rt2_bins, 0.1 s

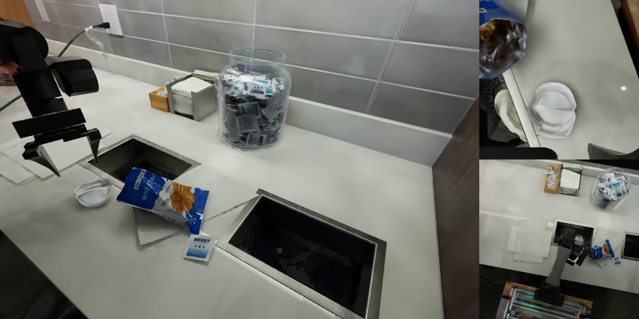R 298 -44 74, -9 -32 -94, -96 29 0, 72. Camera 165 -571 410, 66 44 -60, 57 -82 3

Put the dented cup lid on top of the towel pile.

0 128 128 128 127 128 128 0
